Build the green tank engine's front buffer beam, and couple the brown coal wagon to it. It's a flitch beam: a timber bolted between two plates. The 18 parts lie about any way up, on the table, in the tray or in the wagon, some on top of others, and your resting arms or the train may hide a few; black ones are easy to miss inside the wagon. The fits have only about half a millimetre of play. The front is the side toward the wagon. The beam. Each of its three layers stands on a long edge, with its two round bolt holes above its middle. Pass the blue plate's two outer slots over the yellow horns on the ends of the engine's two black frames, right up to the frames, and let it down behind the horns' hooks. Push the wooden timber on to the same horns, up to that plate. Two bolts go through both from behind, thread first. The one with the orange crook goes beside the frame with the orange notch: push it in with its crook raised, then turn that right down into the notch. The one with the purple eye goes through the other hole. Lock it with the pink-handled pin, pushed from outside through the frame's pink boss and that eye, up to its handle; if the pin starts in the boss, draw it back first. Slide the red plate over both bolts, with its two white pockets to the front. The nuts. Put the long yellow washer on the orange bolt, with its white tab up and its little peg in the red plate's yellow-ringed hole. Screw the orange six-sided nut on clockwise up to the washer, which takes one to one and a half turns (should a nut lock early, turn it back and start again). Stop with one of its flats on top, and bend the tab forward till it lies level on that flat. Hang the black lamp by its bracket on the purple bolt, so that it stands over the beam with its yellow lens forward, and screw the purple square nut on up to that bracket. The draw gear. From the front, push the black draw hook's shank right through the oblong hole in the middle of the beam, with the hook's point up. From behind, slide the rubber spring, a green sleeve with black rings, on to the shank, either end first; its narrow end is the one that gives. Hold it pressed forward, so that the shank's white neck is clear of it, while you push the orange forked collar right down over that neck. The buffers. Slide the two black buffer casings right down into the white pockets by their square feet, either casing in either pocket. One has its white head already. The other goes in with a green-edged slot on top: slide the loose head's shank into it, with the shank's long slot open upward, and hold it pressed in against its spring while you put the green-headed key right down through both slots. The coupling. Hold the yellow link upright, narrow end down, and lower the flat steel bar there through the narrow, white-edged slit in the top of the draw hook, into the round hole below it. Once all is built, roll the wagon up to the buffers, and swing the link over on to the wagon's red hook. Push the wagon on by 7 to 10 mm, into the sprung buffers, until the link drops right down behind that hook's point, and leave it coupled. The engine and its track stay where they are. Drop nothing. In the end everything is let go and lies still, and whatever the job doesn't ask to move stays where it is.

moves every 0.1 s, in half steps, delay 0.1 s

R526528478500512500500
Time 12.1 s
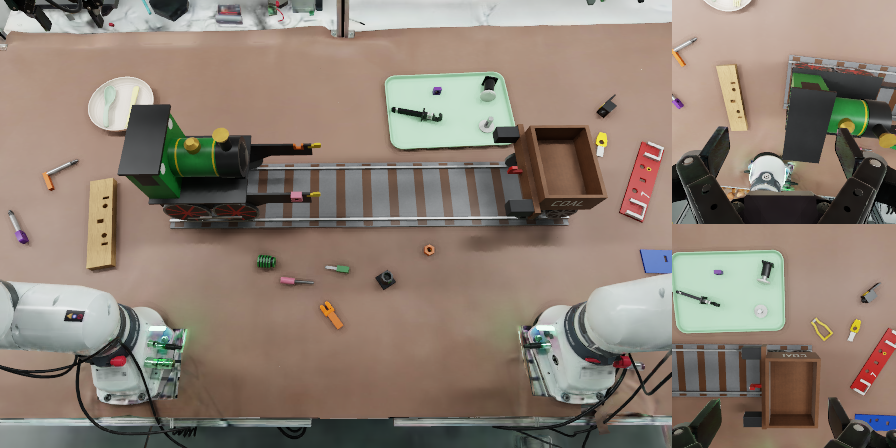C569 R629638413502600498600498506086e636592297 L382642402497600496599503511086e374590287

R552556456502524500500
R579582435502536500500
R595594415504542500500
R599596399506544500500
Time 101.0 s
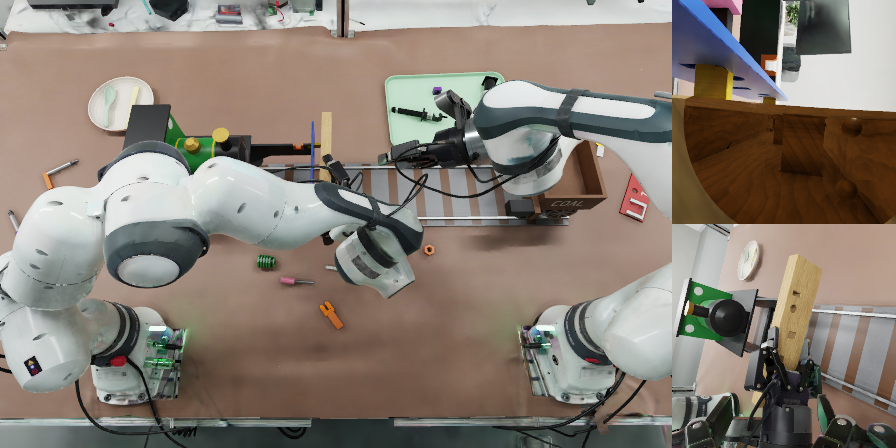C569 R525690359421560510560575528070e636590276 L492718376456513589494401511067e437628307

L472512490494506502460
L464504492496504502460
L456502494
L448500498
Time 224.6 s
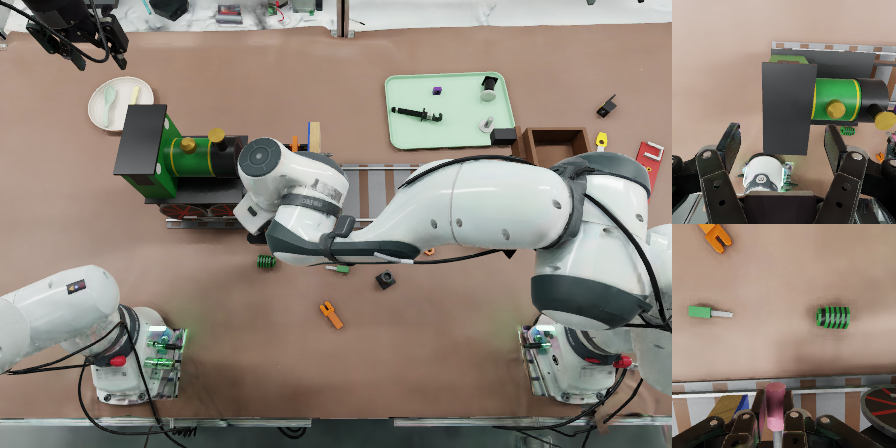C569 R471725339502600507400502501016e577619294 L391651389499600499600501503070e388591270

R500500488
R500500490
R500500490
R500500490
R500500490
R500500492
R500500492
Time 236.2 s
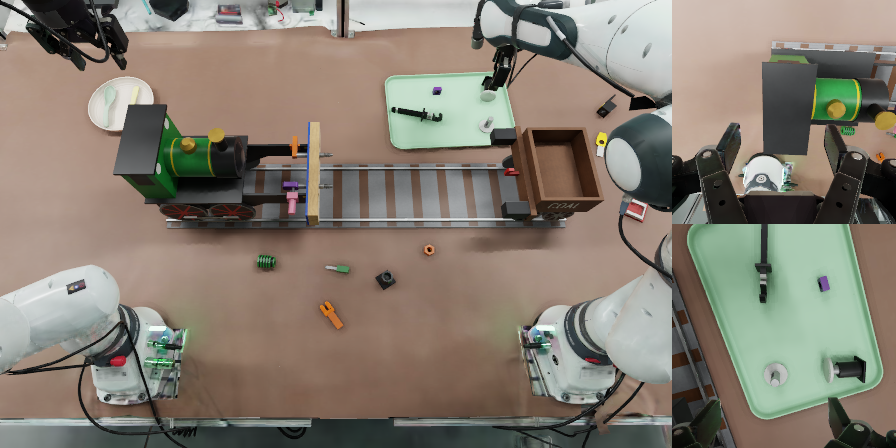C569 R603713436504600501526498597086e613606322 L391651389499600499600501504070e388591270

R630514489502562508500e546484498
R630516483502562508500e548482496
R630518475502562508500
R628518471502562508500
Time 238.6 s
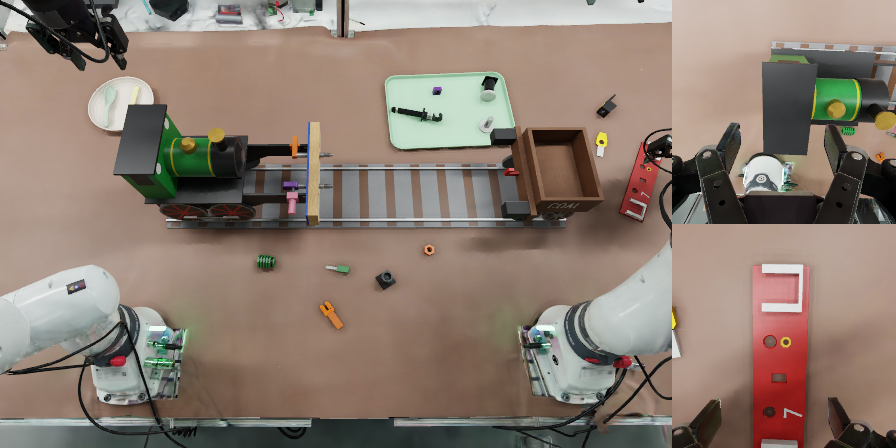C569 R718748385497600502590503457086e643608331 L391651389499600499600501504070e388591270

R502540514
R504518520
R506504522
R508498522
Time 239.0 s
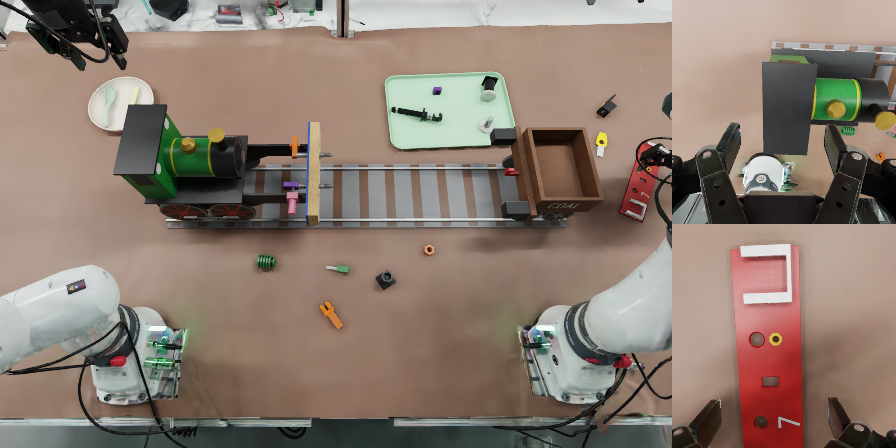C569 R718754384498600501588502453086e644612335 L391651389499600499600501504070e388591270

R508498520
R508500518
R506500518
R506500516
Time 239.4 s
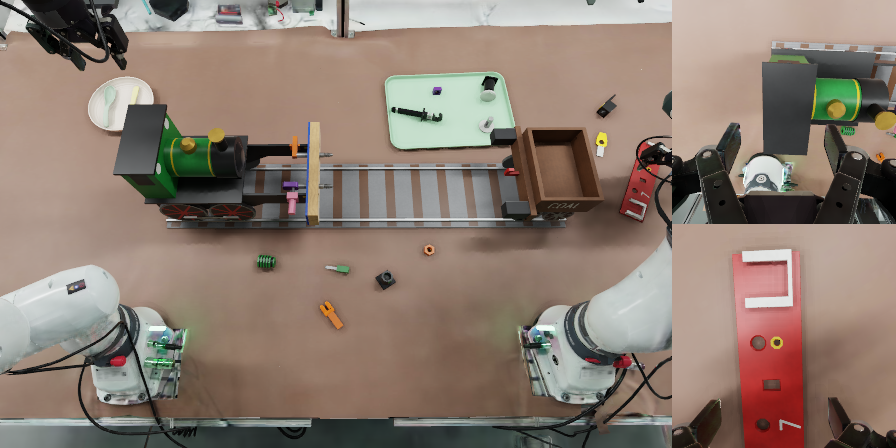C569 R719754384498600502588503453086e644612335 L391651389499600499600501504070e388591270

R506502512
R504502510
R504504510
R504504510
R504504510
R504504510
R504504510
R504504510
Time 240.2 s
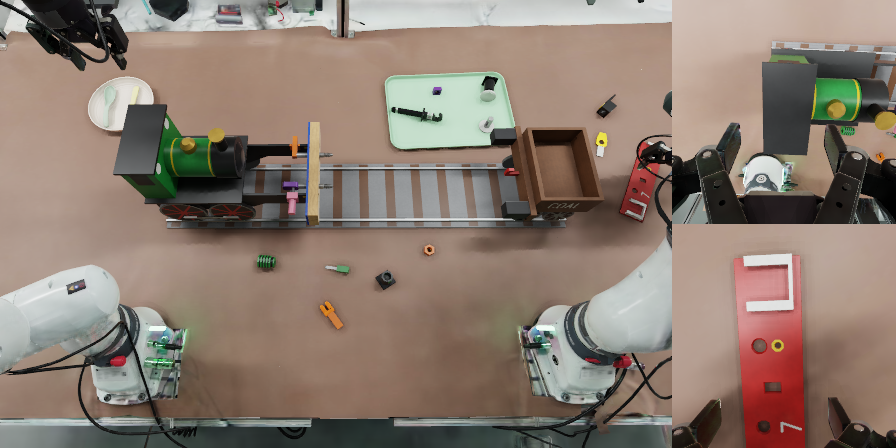C569 R719754385498600502588503453086e644612335 L391651389499600499600501504070e388591270

R504504506
R504504504
hold
hold
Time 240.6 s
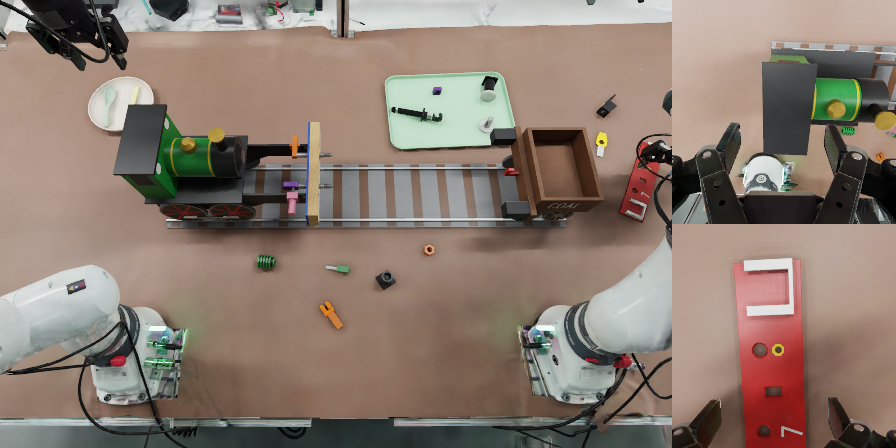C569 R719754386498600503588503453086e644612336 L391651389499600499600502504070e388591270

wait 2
R498512500498498500500
R498524500
R496530500
R498532500
R502522500
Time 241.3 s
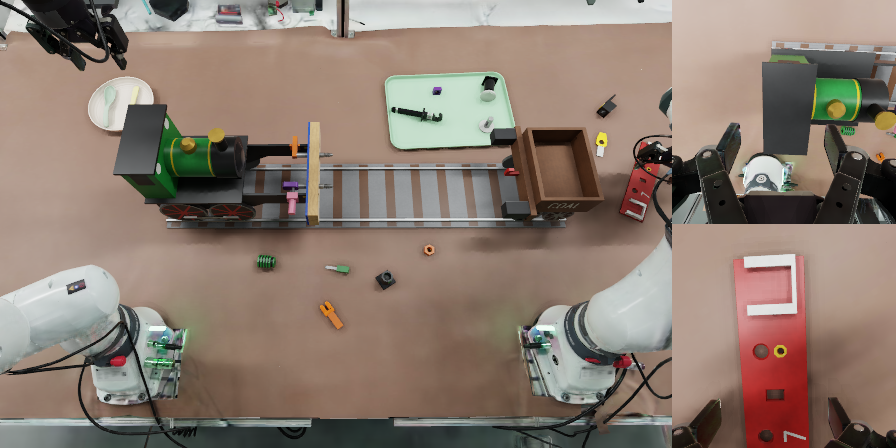C569 R718756386498600502588503452086e645614337 L391651389499600499600502504070e388591270

R504518500
R504516500
R504516500
R504518500
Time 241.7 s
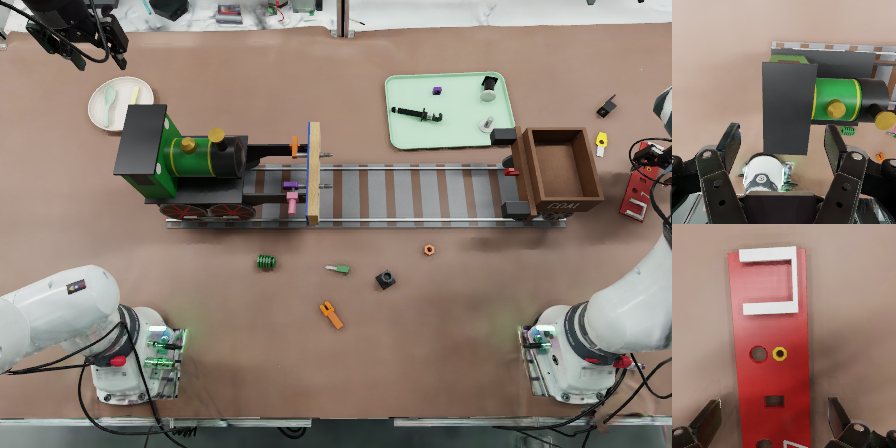C569 R718760386498600501588502452086e645616339 L391651389499600499600502504070e388591270

R504514500
R504508500
R502504502
hold
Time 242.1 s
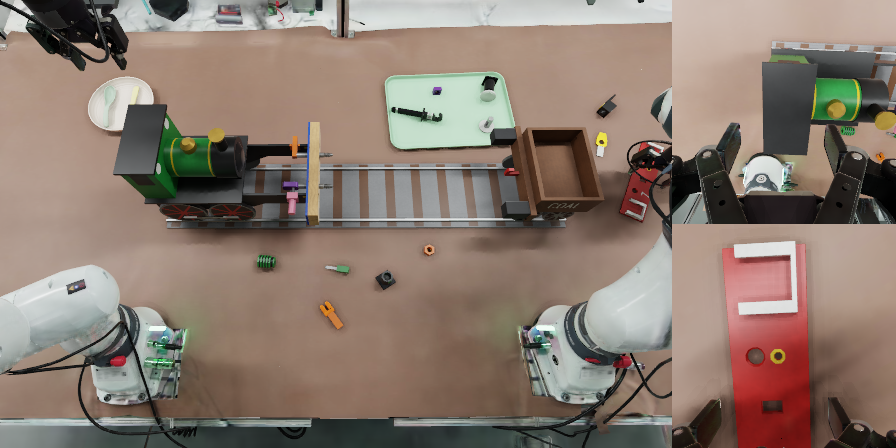C569 R718762386498600501588502452086e646617340 L391651389499600499600502504070e388591270

hold
hold
hold
hold
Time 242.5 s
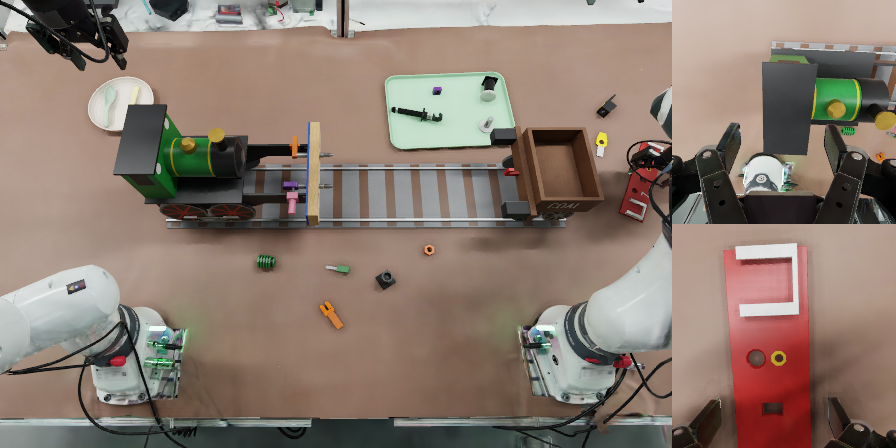C569 R718763386498600501588502453086e646617340 L391651389499600499600502504070e388591270

hold
hold
hold
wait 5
R500498498500500498460
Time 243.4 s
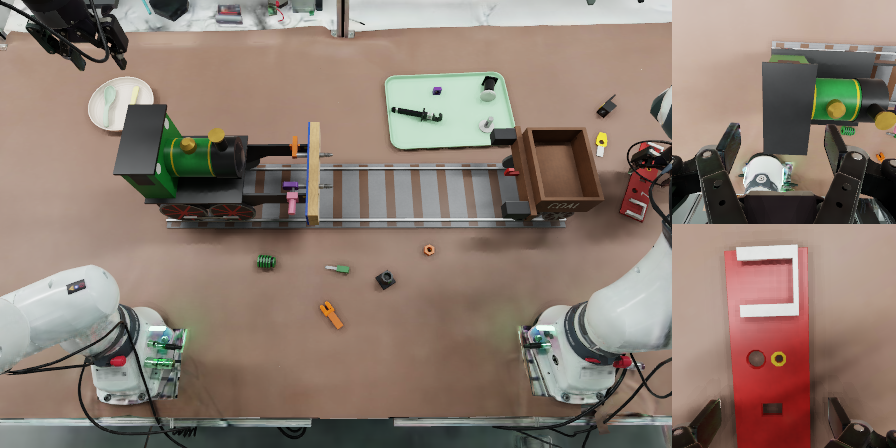C569 R719762387498600502588502453086e646617340 L391651389499600499600502504070e388591270

R500498498500500498460
R498500498500500500460
R496500496500500500460
R498502496498500500460
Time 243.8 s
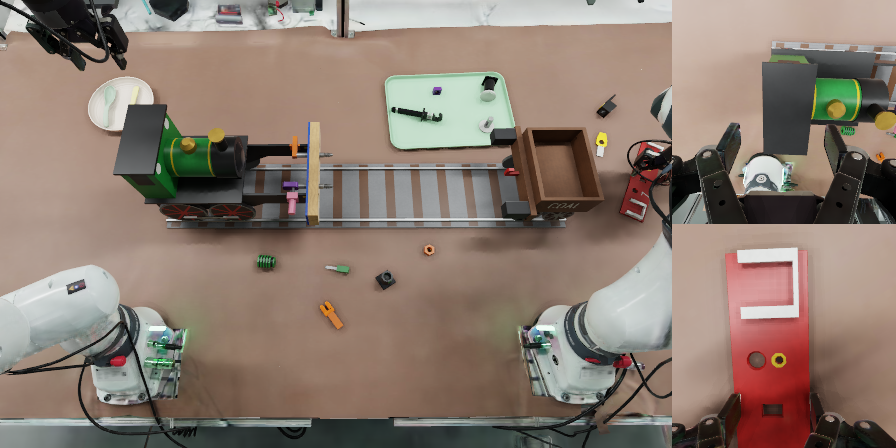C569 R719762387499600502588502453052e646617340 L391651389499600499600502504070e388591270

R494504492498500500460
R490502490496500500467
R488500490496500502479
R484500490496500502493
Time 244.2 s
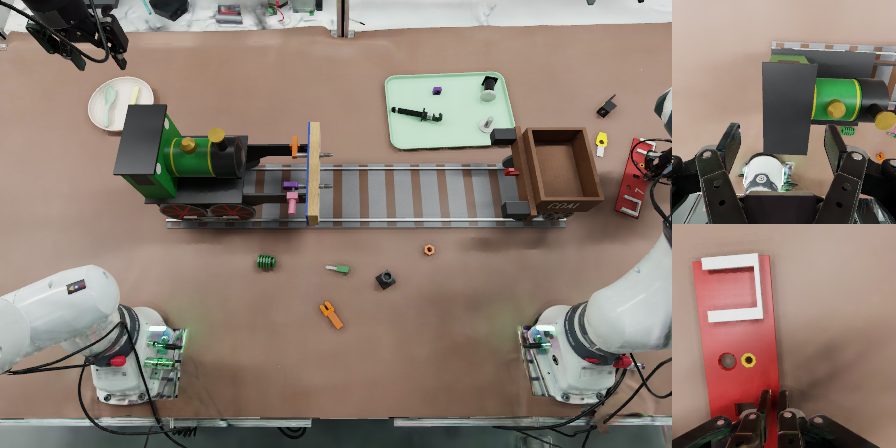C569 R721761387500600503588502453004e646617340 L391651389499600499600502504070e388591270

R484502490
R484502490
R484502490
R484502490
R484502490
R484502490
R484502490
R484472490
R484444488
R484408496
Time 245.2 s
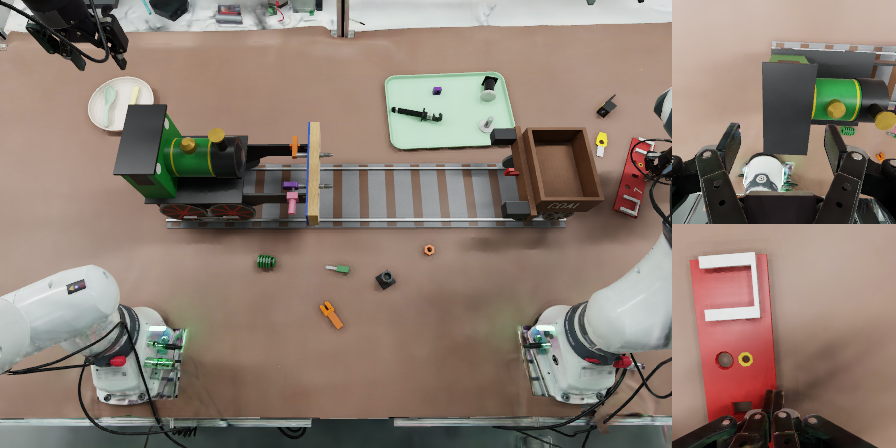C569 R720760387500600502589501454001e645616339 L391651389499600499600502504070e388591270

R482376506
R472348526
R462334538506504504500
R454328546506504504500
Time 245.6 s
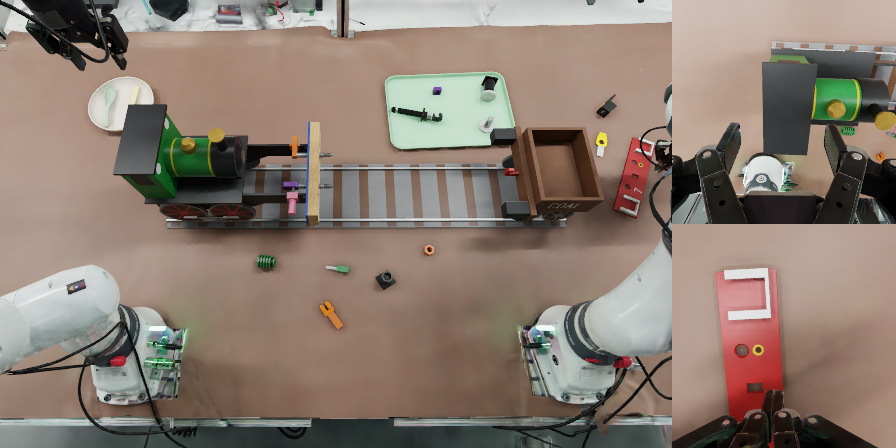C569 R720749388501600499589499455001e641612335 L391651389499600499600502504070e388591270

R452328550506504504500
R446332554504504508500
R443334555504502510500
R440338553504502512500e527456412
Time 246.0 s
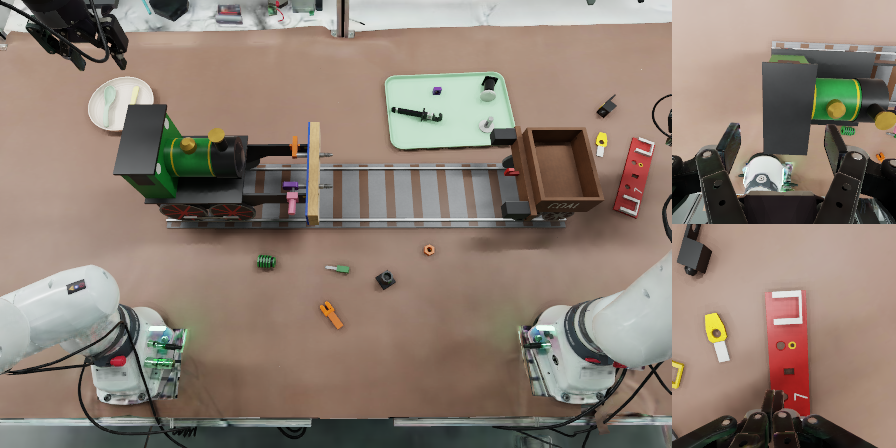C569 R711724396498600500589502455001e639601321 L391651389499600499600502504070e388591270

R438340553502500512500e529464422
R430342549504500516500
R424342549504500516500
R416348547504498520500
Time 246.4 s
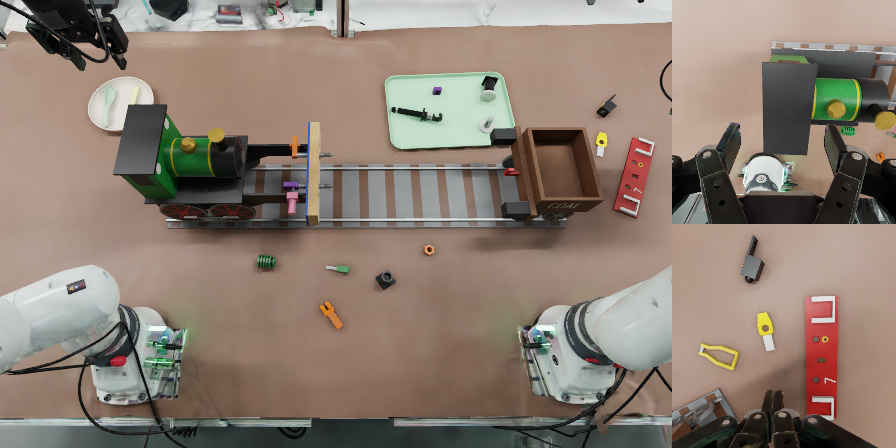C569 R700704404490600501590509457001e641596311 L391651389499600499600502504070e388591270

R406354543504496522500
R398362541502496524500
R390366543504496526500
R382374543504498528500
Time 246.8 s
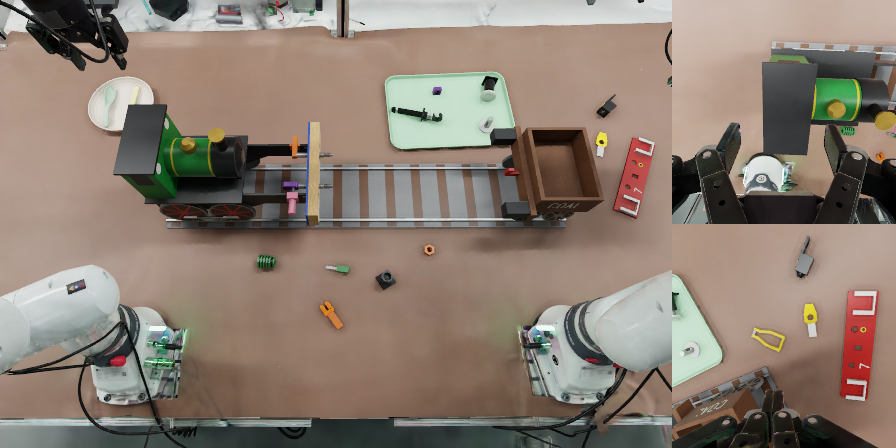C569 R687687409480598500590518461001e642594307 L391651389499600499600502504070e388591270

R376380541506498528500
R370388535506498528500
R364394531506496528500
R358400525506496530500
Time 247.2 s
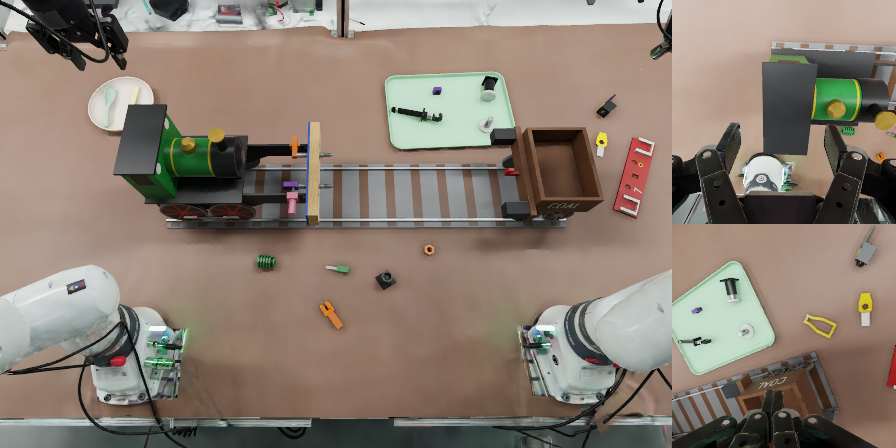C569 R666671415464593501588534466001e641594306 L391651389499600499600502504070e388591270

R356406521506498530500
R352414517506498530500
R350418513506498530500
R346426509506498532500
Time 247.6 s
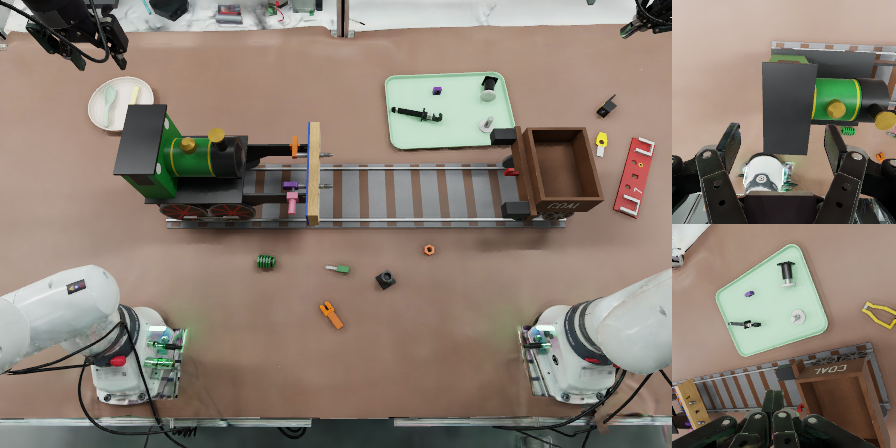C569 R646662419452588501584546470001e641594305 L391651389499600499600502504070e388591270

R346432505506498532500
R344444499506498532500
R342452495506498532500
R340464493506500534500
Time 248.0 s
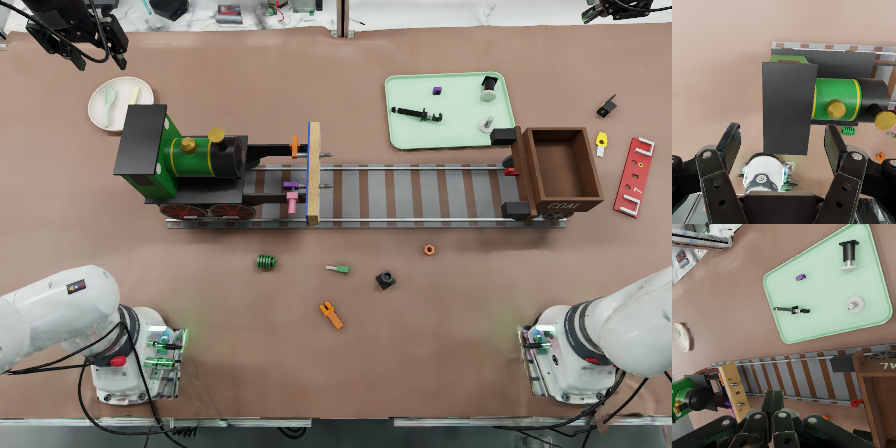C569 R619653420438578500576560476001e639593303 L391651389499600499600502504070e388591270

R340470491508500534500
R340480487508500534500
R342484483508500534500
R344492477508500534500
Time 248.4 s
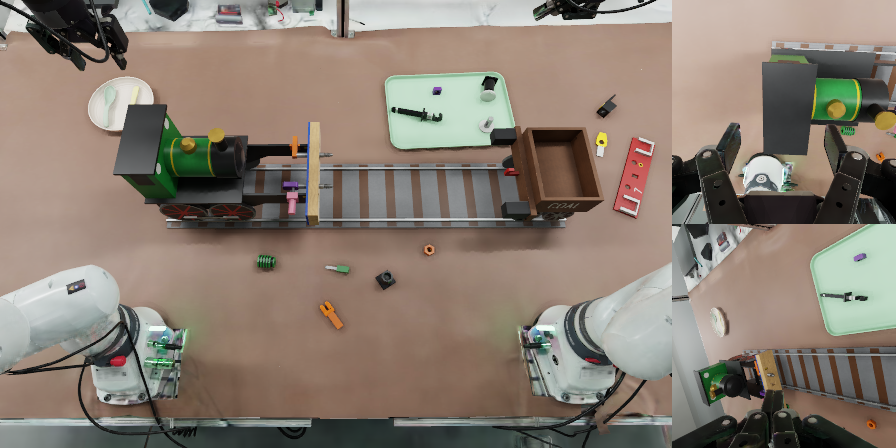C569 R597651420428569500568571480001e638593302 L391651389499600499600502503070e388591270

R348500475510500534500
R352508473512498536500
R354514471514498536500
R360524467514500536500
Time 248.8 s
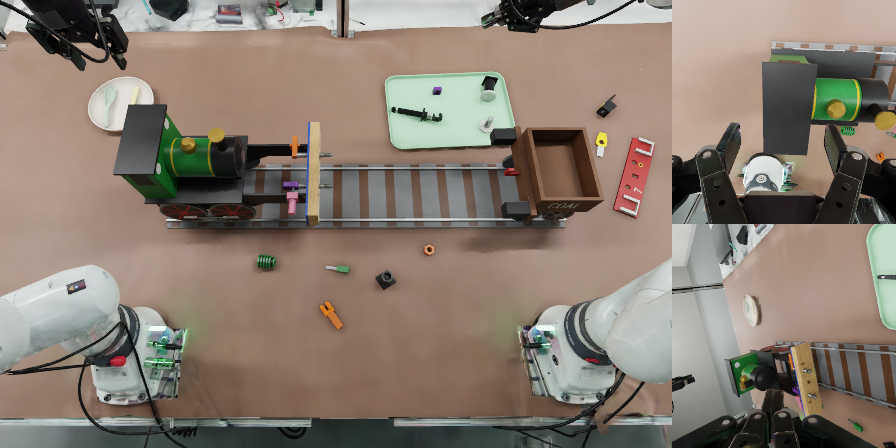C569 R568653417416554499553583484001e635592300 L391651389499600499600502503070e388591270

R362534467514500534500
R368546465514500534500
R370556467514500532500
R378570469514502532500
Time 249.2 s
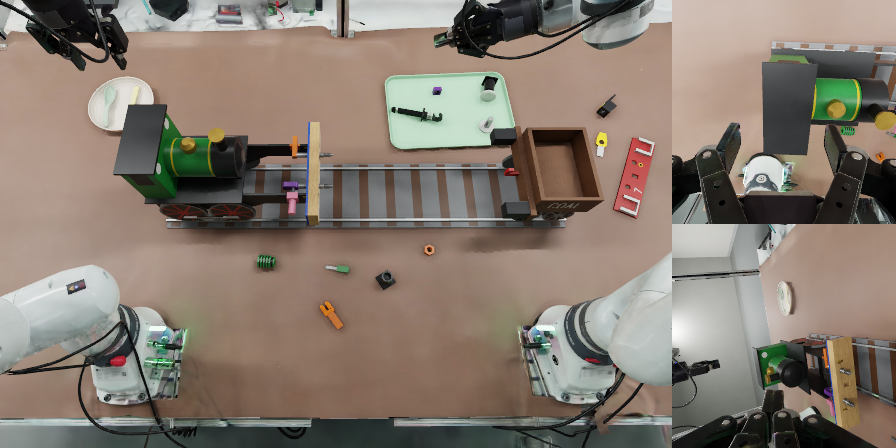C569 R546659409407537499536593490001e632593300 L391651389499600499600502503070e388591270

R382582469512502530500
R388594467514502530500
R394600465514502530500
R406606459512500528500e435538559
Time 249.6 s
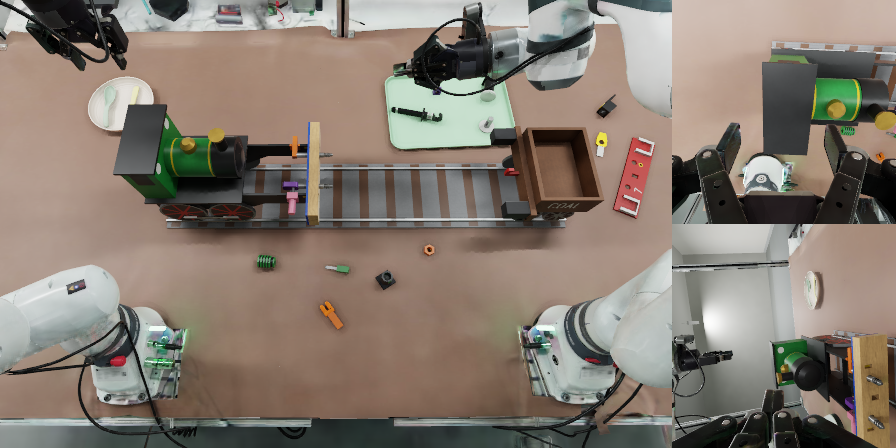C569 R527671402402520501520598495001e623595304 L391651389499600499600502503070e388591270

R416612457512500526500e435544563
R430616455510502524500
R442618457508502524500
R458624456506504520500
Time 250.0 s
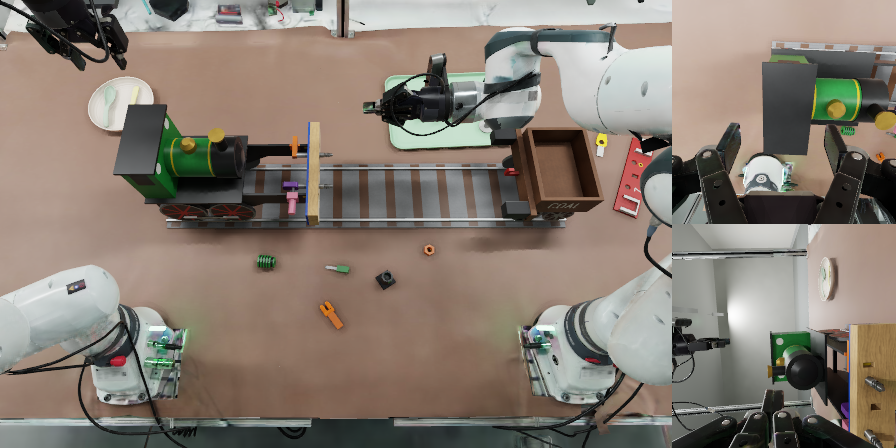C569 R512690391400507500507600500001e613601312 L391651389499600499600502503070e388591270

R468630454506504514500
R480632454504504510500
R488632452504504506500
R482610462502504504500
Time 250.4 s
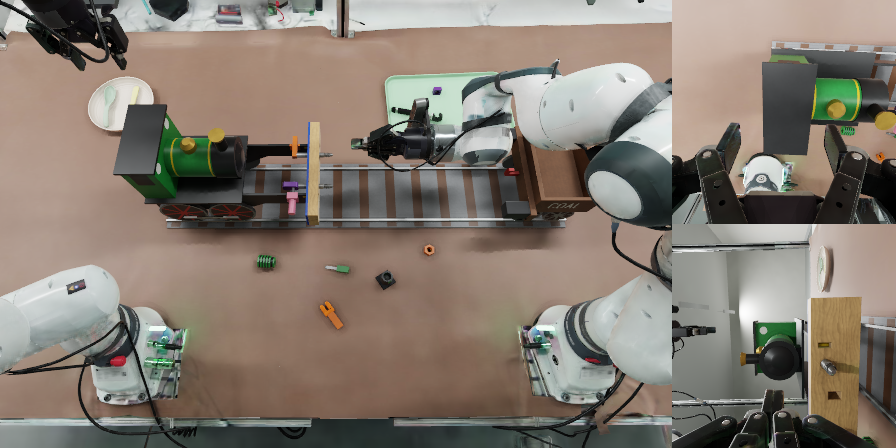C569 R507711381400501500501600502001e603610320 L391651389499600499600502503070e388591270

R472592470
R458552488
R446522504e480530518
R454500516e490518512
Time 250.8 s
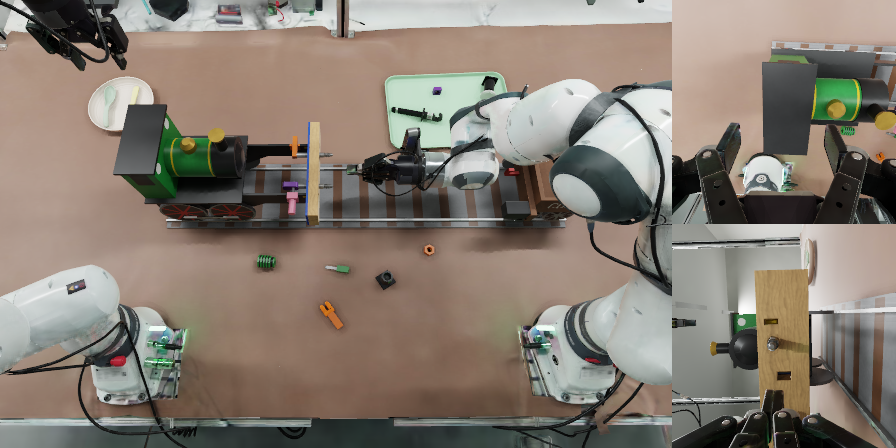C569 R504725374400501500501600501001e597617324 L391651389499600499600502503070e388591270

R468494522
R484496526
R494500526
R498502520
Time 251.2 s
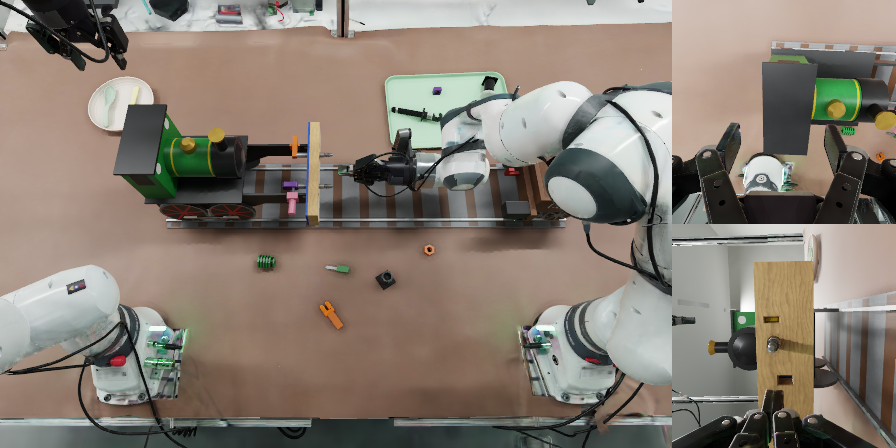C569 R499724374400500500500600502001e595618324 L391651389499600499600502503070e388591270

R498504516
R498504514
R498504512
R498502512
R498502512
R498502512
R498502512
R498502512
R498502512
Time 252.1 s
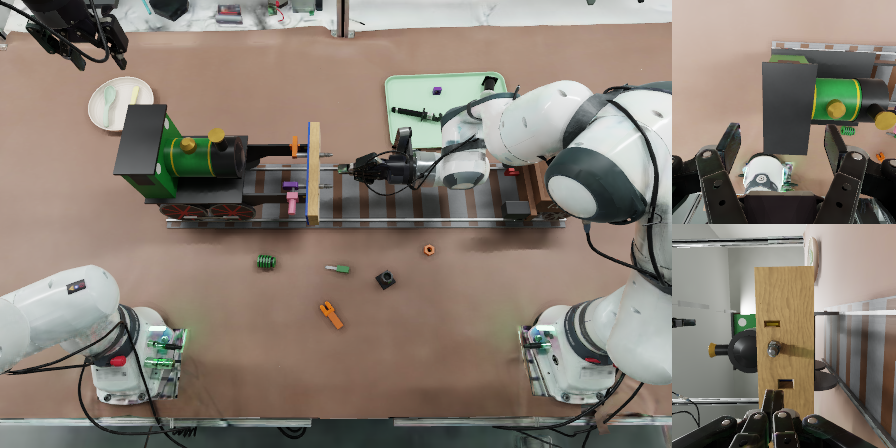C569 R499724375400500501500600502001e596618325 L391651389499600499600502503070e388591270

R498502510
R498502506
R498504502
hold
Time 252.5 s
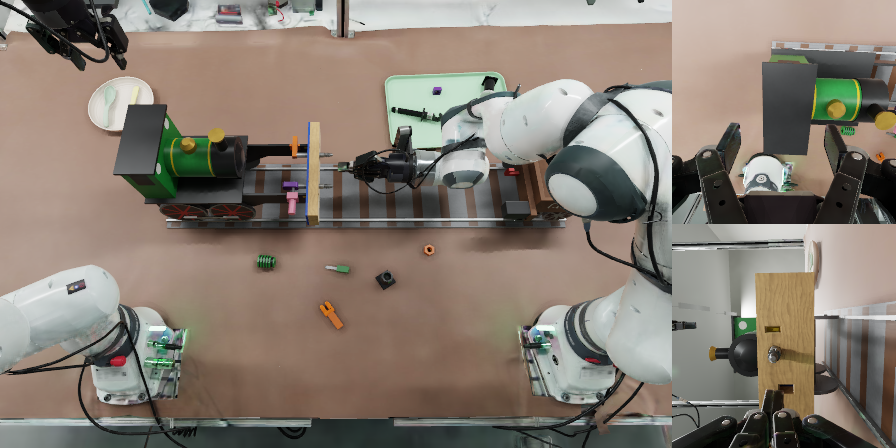C569 R499724376400500502500600502001e596619325 L391651389499600499600502503070e388591270

hold
hold
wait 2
R532472518498500492500
R564444537496500482500
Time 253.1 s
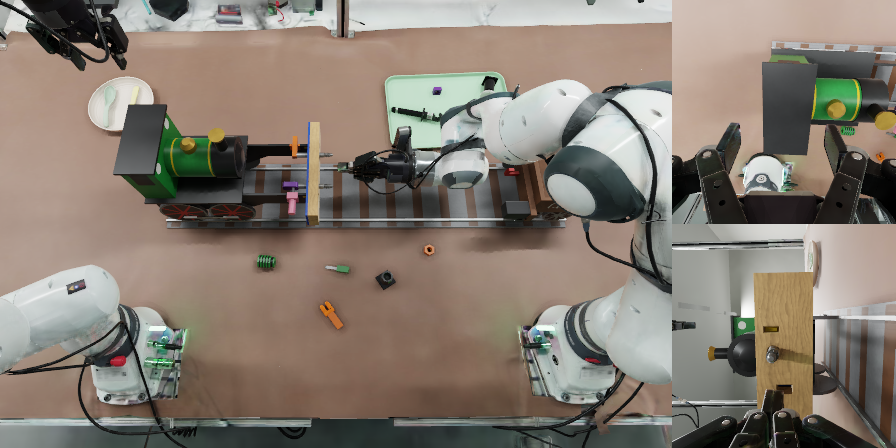C569 R499725376400500502500600502001e596618325 L391651389499600499600502503070e388591270

R598416551492500474500
R620388553488498468500
R636378543486500468500
R642382529484502468500
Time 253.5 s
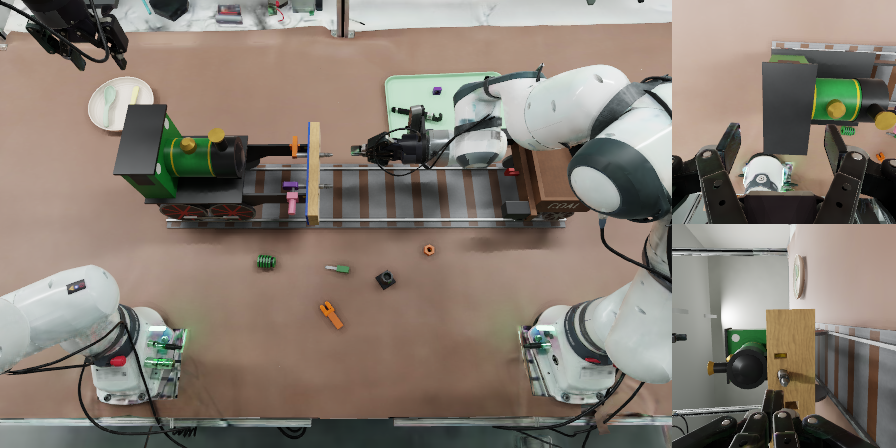C569 R510718387401513502513599502001e603612322 L391651389499600499600502503070e388591270

R646398515484502468500
R648412507482502468500
R650424505482502470500
R650430505482504470500
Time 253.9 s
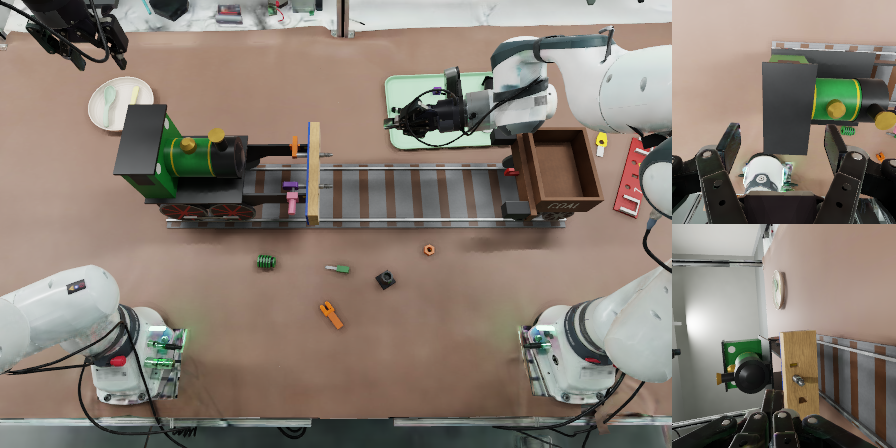C569 R530704395405530503530595497001e617600313 L391651389499600499600502503070e388591270

R654438503484504472540
R654444501484506472540
R656452497484506472540
R656458495484506472540
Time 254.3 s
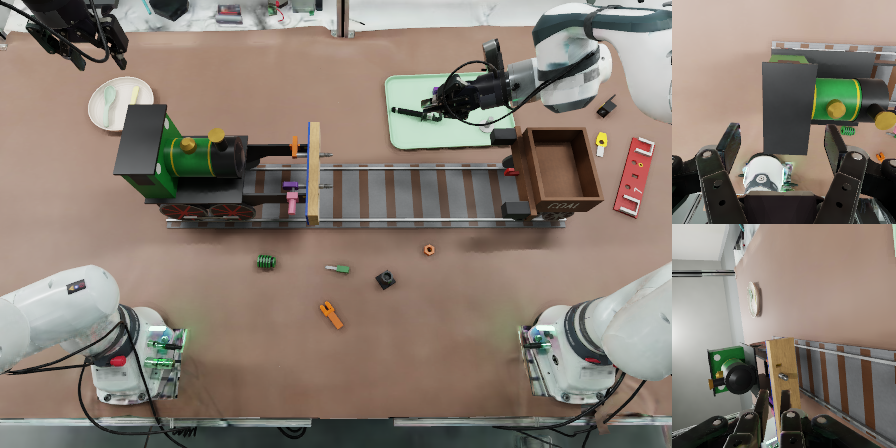C569 R552696401411545503544589492017e627595305 L391651389499600499600502503070e388591270

R656464491484506472540
R656468491484508472540
R656474489484508472540
R654478489484508472528
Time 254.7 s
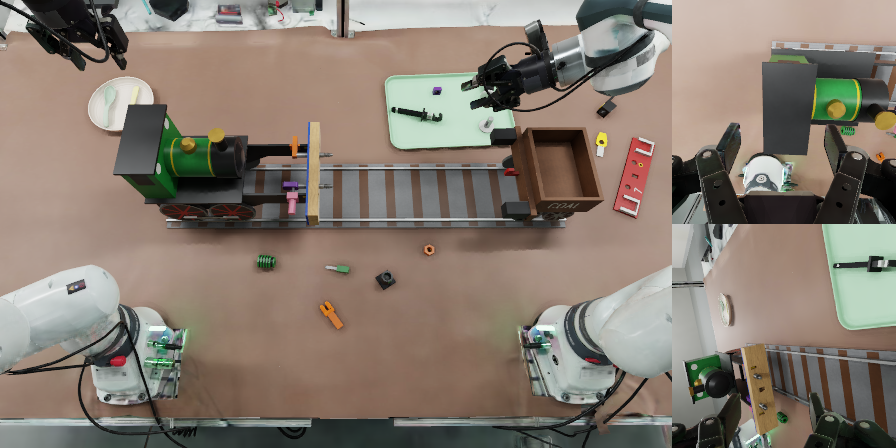C569 R573693404418557503556582488058e635592300 L391651389499600499600502503070e388591270

R654482489486508472516
R654486487484506474505
R654494483484506474500
R654500481484508474500
